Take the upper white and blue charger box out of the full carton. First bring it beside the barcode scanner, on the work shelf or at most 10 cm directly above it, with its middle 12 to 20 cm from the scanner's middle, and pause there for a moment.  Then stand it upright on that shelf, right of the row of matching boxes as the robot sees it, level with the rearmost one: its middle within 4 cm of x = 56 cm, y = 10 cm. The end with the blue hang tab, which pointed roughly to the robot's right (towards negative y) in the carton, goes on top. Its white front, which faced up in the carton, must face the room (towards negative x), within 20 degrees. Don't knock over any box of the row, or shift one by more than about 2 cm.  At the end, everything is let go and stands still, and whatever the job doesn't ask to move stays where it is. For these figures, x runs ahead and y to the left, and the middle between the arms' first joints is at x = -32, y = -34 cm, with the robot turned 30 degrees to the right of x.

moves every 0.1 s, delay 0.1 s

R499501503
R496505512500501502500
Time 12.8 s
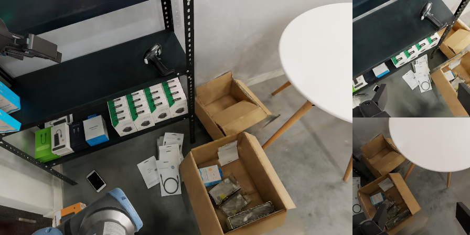C559 R612578304509587549598501480088 L419579339508588547598500482087

R490511526499503503500
R484519541499504506500
R478526553499506507500
R473534563499507509500
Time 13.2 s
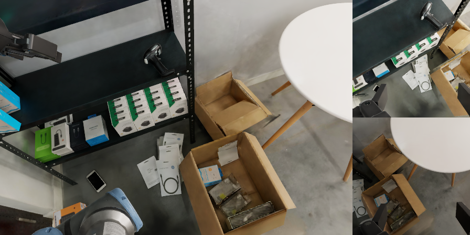C559 R607583316506587548597506476088 L419579339508588547598500482087

R467546570497508510500
R462557575496509511500
R457569577496510512500
R452580576496511512500
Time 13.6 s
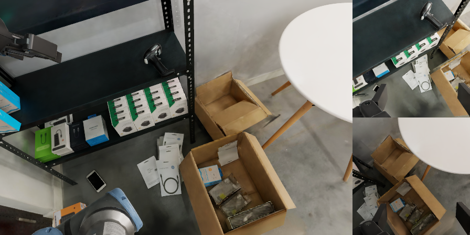C559 R594602343500590544592518465088 L419579339508588547598500482087

R448592572495512513500
R445603565494512513500
R444613555493513513500
R444621544493513513500
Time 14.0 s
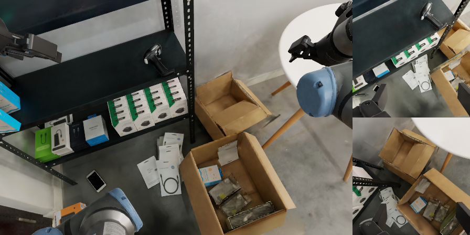C559 R574637367491592539582529450088 L419579339508588547598500482087

R445628531492514512500
R447631518491514512500
R451632504490514511500
R456629492490514511500
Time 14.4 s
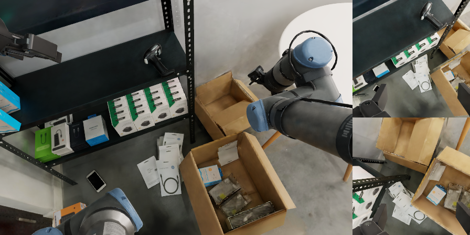C559 R555684375484594531566534433088 L419579339508588547598500482087

R461625481491514510500
R467618470491514509500
R473610462491513508500
R479599458491512507500
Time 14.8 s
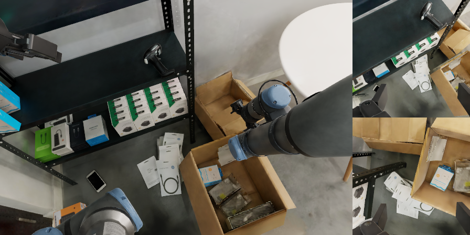C559 R543726366477594524549532419088 L419579339508588547598500482087

R485588456491510506500
R489575456492509505500
R493562459493508504500
R495549465495507503500
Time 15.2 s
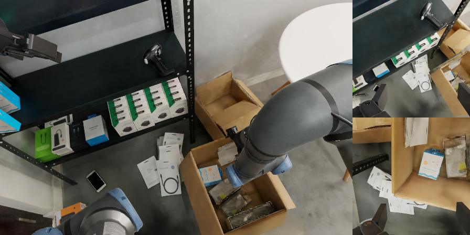C559 R539755351473595518537527411088 L419579339508588547598500482087

R498536473496505502500
R499521483498502501500
R499509492
R499502498
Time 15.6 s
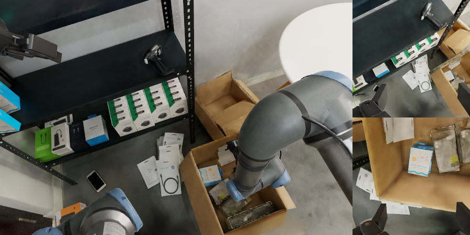C559 R538764344473595516533524409088 L419579339508588547598500482087

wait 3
R498504501
R494513507500501501500
R488527514500502502500
R483541521501502504500
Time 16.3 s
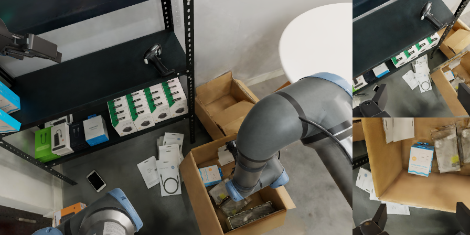C559 R536768346472595516532525408088 L419579339508588547598500482087

R479553524502502504500
R477563525502502505500
R476571523502503506500
R476578519502503507500
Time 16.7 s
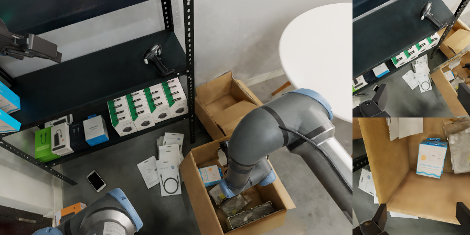C559 R528789355466592519527529408088 L419579339508588547598500482087

R478581513502503507500
R480582507502503507500
R484579500502503507500
R488575493502503507500
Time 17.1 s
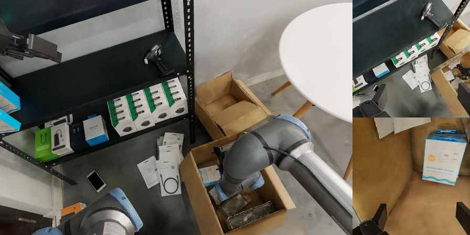C559 R521818359459588523521534408088 L419579339508588547598500482087

R492569487501503506500
R495561484501502506500
R497551482501502505500
R500540482501501504500
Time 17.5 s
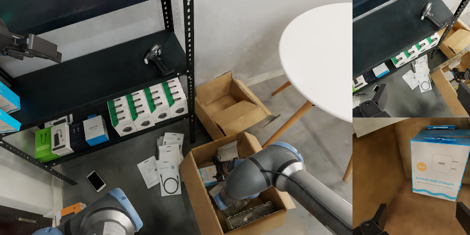C559 R519841354453585526516536408088 L419579339508588547598500482087

R500529485501501503500
R500517490
R500508495
R500502498
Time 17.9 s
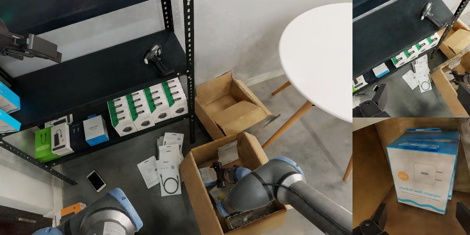C559 R519849350451583527514538408088 L419579339508588547598500482087

hold
hold
hold
R500506499500500502485
R500511498499500503485
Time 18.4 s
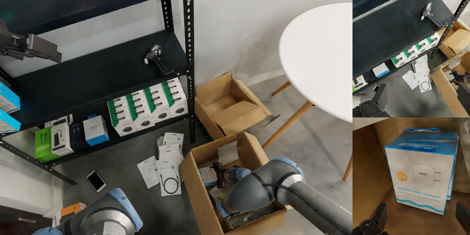C559 R519849350451583527514538408088 L419579339508588547598500482087

R501512497499501503485
R502512498
R501513500
R501515501
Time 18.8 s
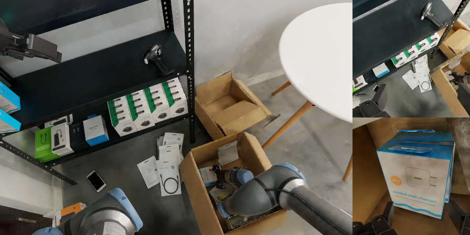C559 R519854349449582526512537408072 L419579339508588547598500482087

R501515501
R501515501
R501515501
R500511505
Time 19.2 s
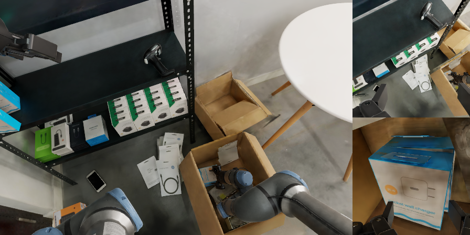C559 R519859349449582526512537408072 L419579339508588547598500482087

R499507510
R497503514
R498502514
R498500514
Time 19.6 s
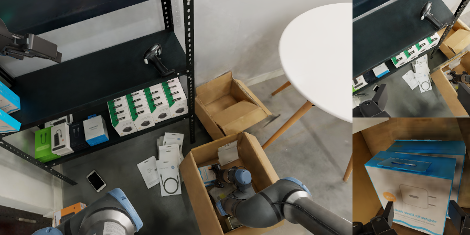C559 R518861353449582526512537408072 L419579339508588547598500482087

R498500514
R497499513
R498498512
R499495509
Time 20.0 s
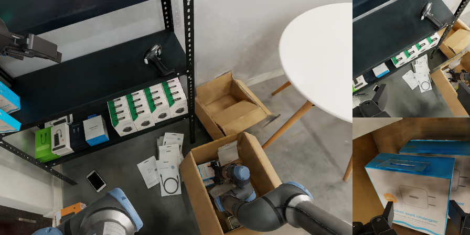C559 R516860358449582526512537408072 L419579339508588547598500482087

R500493508
R499491508
R498490510
R498491509
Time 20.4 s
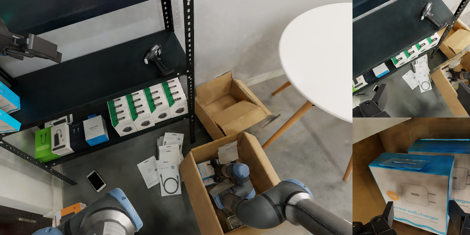C559 R516858360449582526512537408072 L419579339508588547598500482087

R498491509
R498492510
R498492510
R498493511
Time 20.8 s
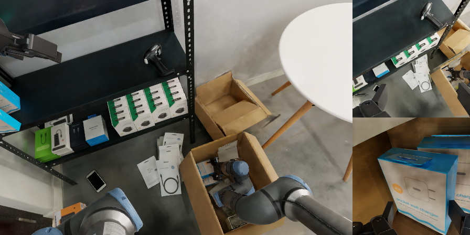C559 R516856363449582526512537408072 L419579339508588547598500482087

R498492511
R498494509
R499495506
R499498504
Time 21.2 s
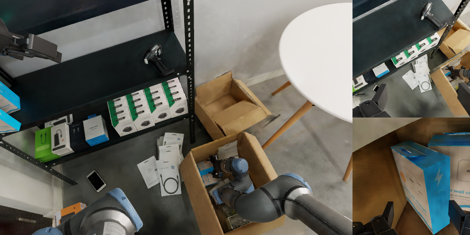C559 R515854365449582526512537408072 L419579339508588547598500482087

R499497505
R499497505
R501499502
R500498504
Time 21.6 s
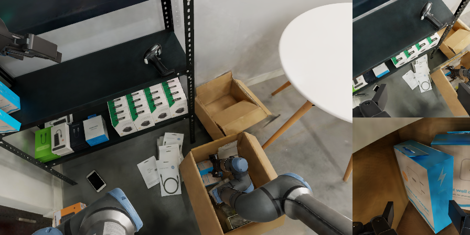C559 R515854366449582526512537408072 L419579339508588547598500482087

R500498504
R500498503
hold
hold
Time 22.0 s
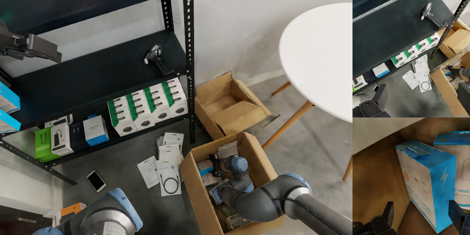C559 R515854366449582526512537408072 L419579339508588547598500482087

R500498503
R500498503
R500498502
hold
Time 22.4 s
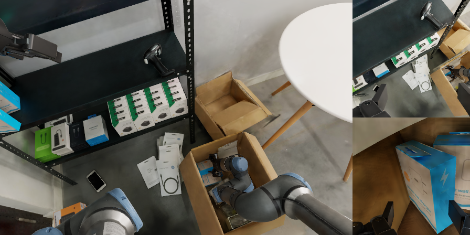C559 R515853367449582526512537408072 L419579339508588547598500482087

hold
hold
hold
R505503500501498496500
R510506498501496493500
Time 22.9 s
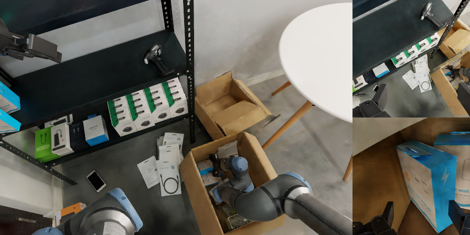C559 R515853367449582526513537408072 L419579339508588547598500482087

R510506498501496492500
R510506498501496493500
R511507497502496492500
R510507497501496493500
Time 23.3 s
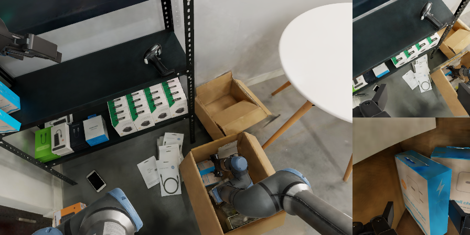C559 R519856366456586525521537410072 L419579339508588547598500482087

R510507497501497492500
R511507498501496491500
R510507497501496492500
R505508501501497495489
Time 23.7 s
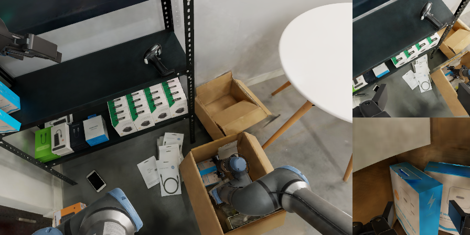C559 R524858365465590525529536412072 L419579339508588547598500482087

R501511503500499498489
R501511502500499498489
R501511500
R500510501
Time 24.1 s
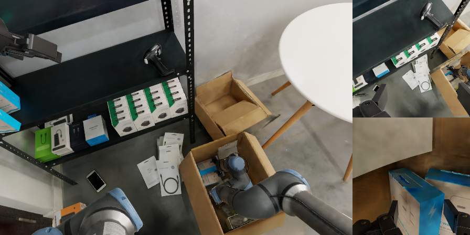C559 R524861366466591525531536412061 L419579339508588547598500482087

R500509502
R500505502
R499501503
R498498505
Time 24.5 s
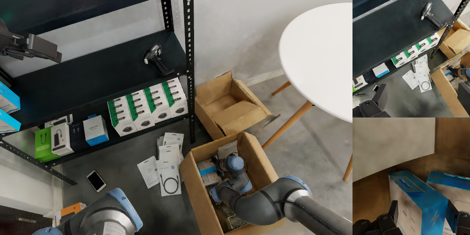C559 R523863368466591525532536412062 L419579339508588547598500482087

R498496506
R498495506
R498494507
R497494507
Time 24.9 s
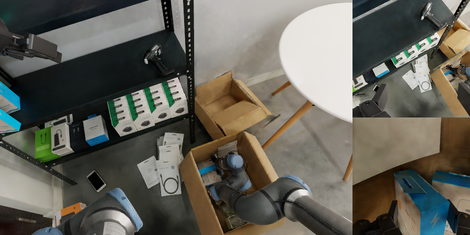C559 R522861370466591525532536412062 L419579339508588547598500482087

R497494507
R497494507
R498494506
R499496504500500500460
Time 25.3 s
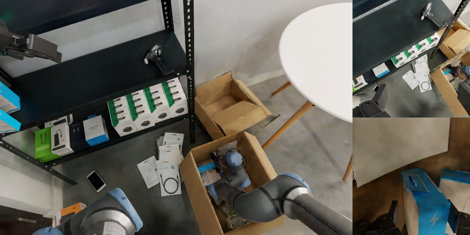C559 R521859372466591525532536412062 L419579339508588547598500482087

R500498502500500500460
R500499501500500500460
R500500500500500500460
R500500500500500500464
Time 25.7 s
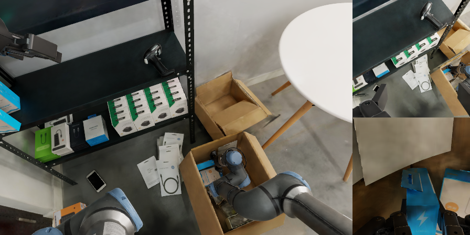C559 R521858373466591524532535412036 L419579339508588547598500482087

R500500500500500500464
R500500499500500500464
hold
hold
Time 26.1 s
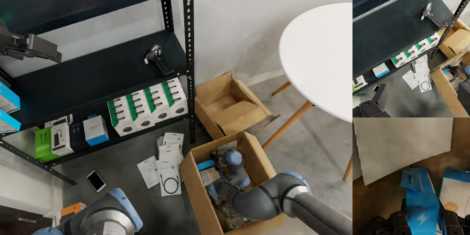C559 R521858373466591525532535412036 L419579339508588547598500482087

hold
hold
R502488498
R505477495
R508463493
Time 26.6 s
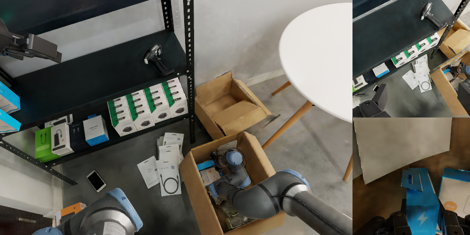C559 R522855372466591524532535412036 L419579339508588547598500482087

R509459493
R509448493502499499490
R508440494503498499490
R507432496504497498490
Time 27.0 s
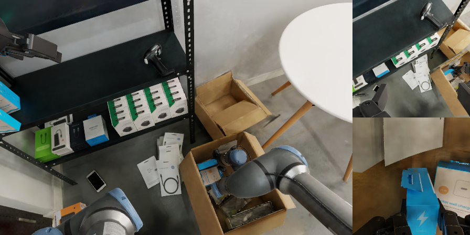C559 R525837369467591526533537413036 L419579339508588547598500482087

R507432496504497499490
R508432496504498499490
R508433496504498499490
R507433496504497498490
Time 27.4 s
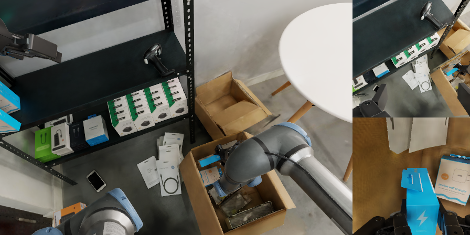C559 R528813367467590529536540416036 L419579339508588547598500482087

R506432496504497498490
R503432496505496497490
R501432497506495497490
R496432498509493496490
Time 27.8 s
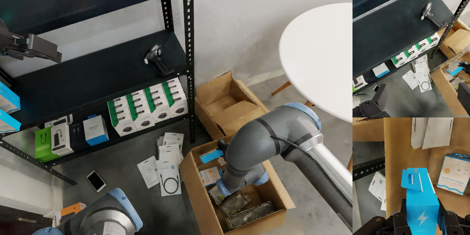C559 R529789365468589533541544420036 L419579339508588547598500482087

R494432498510492496490
R488433498512490495490
R486433499513489495490
R480435501515488494490
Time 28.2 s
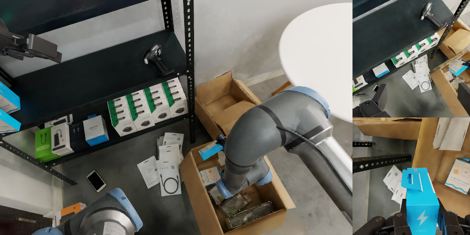C559 R526765365469586541552552432036 L419579339508588547598500482087

R478436502516488493490
R475440502517487492490
R475443502517486492490
R474445502517486492490
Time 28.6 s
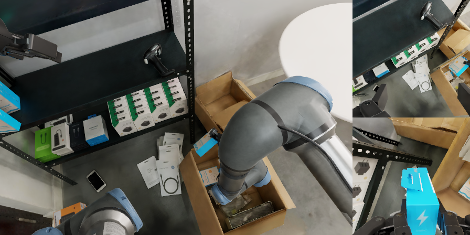C559 R518742365469579553567558453036 L419579339508588547598500482087

R473445503517486493490
R473445502517486493490
R473445502517486493490
R474445502517486492490
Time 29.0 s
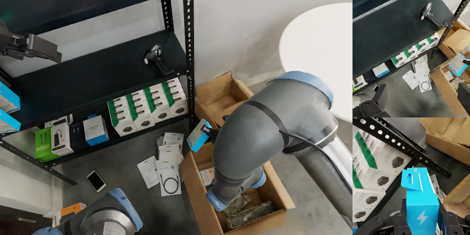C559 R509723366465569563578559479036 L419579339508588547598500482087

R474444502517486492490
R474445502517486492490
R473445502517486493490
R473445502517487493490
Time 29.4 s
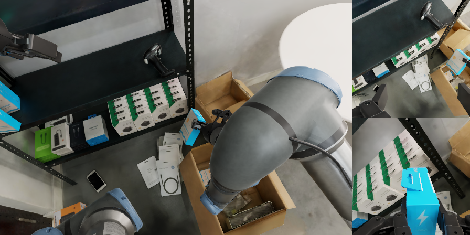C559 R499703367459558570585553505036 L419579339508588547598500482087

R473444502518486493490
R473444502518486492490
R473445502518486492490
R472445501517487492490
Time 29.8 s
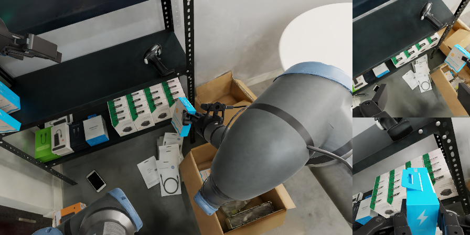C559 R490683367451546574586541531036 L419579339508588547598500482087

R473445501517486493490
R473444502517486493490
R473444502517486493490
R473444502517487493490
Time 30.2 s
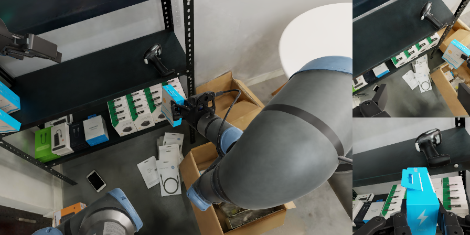C559 R480663368442535574582525552036 L419579339508588547598500482087

R472445501517486492490
R472445501517486492490
R473445501517486492490
R484465501511491495490
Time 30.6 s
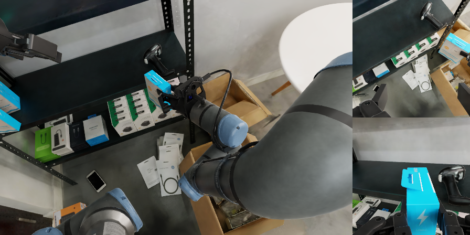C559 R470643368432525569572504569036 L419579339508588547598500482087

R493485501505496498490
hold
hold
hold
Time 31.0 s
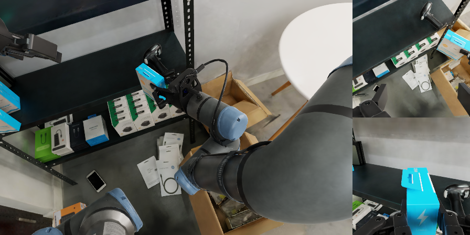C559 R468639368430524568570500572036 L419579339508588547598500482087

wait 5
R497500503
R489503511
R477506522500499500490
R466511533
R458513541500497500490
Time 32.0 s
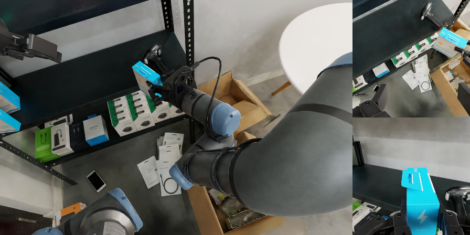C559 R462641375430523567569500572036 L419579339508588547598500482087

R453516547500497500490
R450517550500496500490
R449519550500497499490
R452520548500496499490
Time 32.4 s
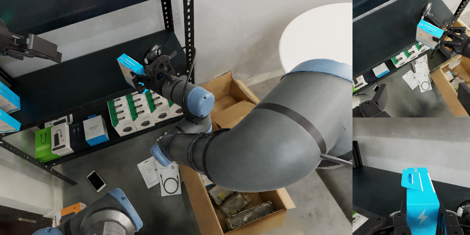C559 R444646392427523565566500575036 L419579339508588547598500482087

R456519545500497500490
R462518540499497500490
R468516534499497500490
R475514527
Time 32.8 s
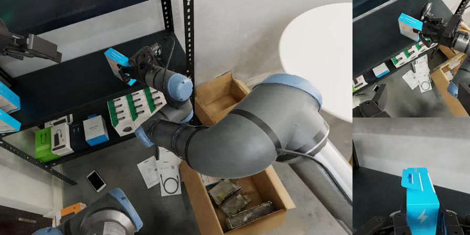C559 R429652407425524562564500577036 L419579339508588547598500482087

R482511520
R489508512
R495504505
R499502501
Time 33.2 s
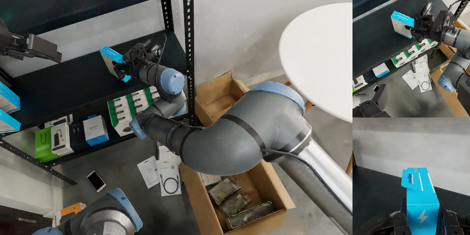C559 R424655412424523561563500578036 L419579339508588547598500482087

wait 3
R500502500
R500503500
R500503500
R500503500
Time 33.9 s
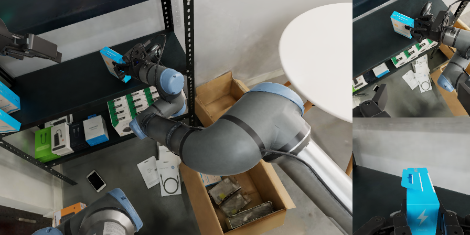C559 R424656412424524561563500578036 L419579339508588547598500482087

R500502500
R500503500
R499502500
R499502500
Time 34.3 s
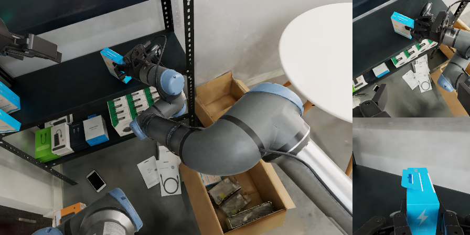C559 R424657412424524561563500578036 L419579339508588547598500482087

R500502500
R500502500
R500502500
R500503500
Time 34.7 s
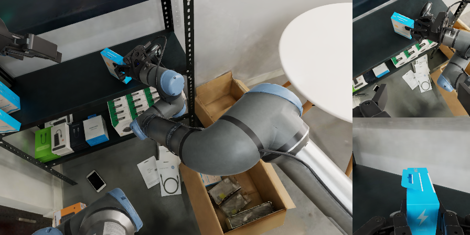C559 R424658412424524561563500578036 L419579339508588547598500482087

R500503500
R500502500
R499502500
R500502500
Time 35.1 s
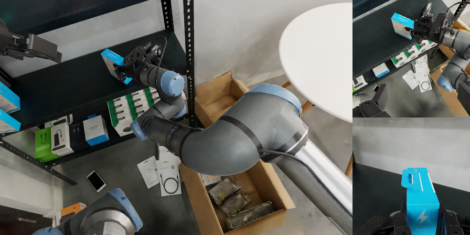C559 R424659412424524561563500578036 L419579339508588547598500482087

R500502500
R500502500
R500503500
R500503500
R500500500
